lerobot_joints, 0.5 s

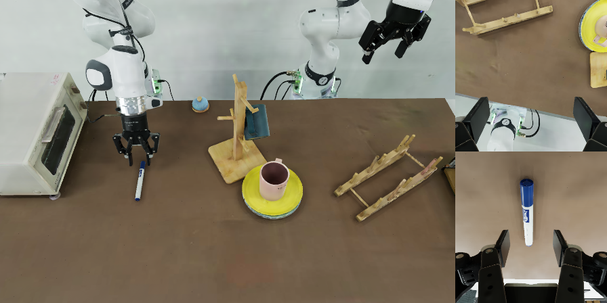R joints 12 -6 -7 -154 -56 177 -119, 493 -291 61, 50 -1 -87, 0 100 -1, 52. L joints -3 -18 -2 -104 -1 85 -17, 436 361 403, 0 0 -100, 25 -97 0, 87. Camera 1066 -35 892, -59 2 -81, 3 100 1
{"right_j1.pos": 12.1, "right_j2.pos": -5.7, "right_j3.pos": -7.2, "right_j4.pos": -154.0, "right_j5.pos": -56.1, "right_j6.pos": 176.7, "right_j7.pos": -119.1, "right_grip.pos": 59, "left_j1.pos": -3.2, "left_j2.pos": -18.3, "left_j3.pos": -2.2, "left_j4.pos": -104.4, "left_j5.pos": -1.0, "left_j6.pos": 85.1, "left_j7.pos": -17.2, "left_grip.pos": 99}

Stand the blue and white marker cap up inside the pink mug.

{"right_j1.pos": 11.3, "right_j2.pos": -5.0, "right_j3.pos": -7.2, "right_j4.pos": -153.8, "right_j5.pos": -56.2, "right_j6.pos": 177.4, "right_j7.pos": -118.8, "right_grip.pos": 59, "left_j1.pos": -3.2, "left_j2.pos": -18.3, "left_j3.pos": -2.2, "left_j4.pos": -104.4, "left_j5.pos": -1.0, "left_j6.pos": 85.1, "left_j7.pos": -17.2, "left_grip.pos": 99}
